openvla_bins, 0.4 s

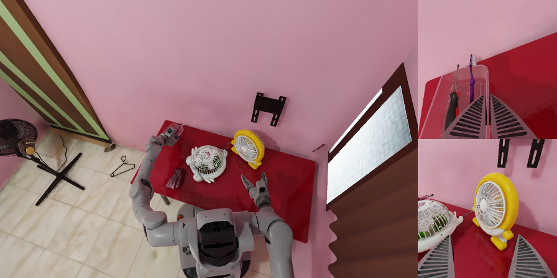R 263 215 1331, -9 -54 84, 99 -13 2, 119. L -238 -17 1656, 29 -13 95, 79 60 -16, 6. Camera 1410, -3 -55 -83

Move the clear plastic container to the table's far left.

128 128 128 128 128 128 252 128 128 128 128 128 128 0
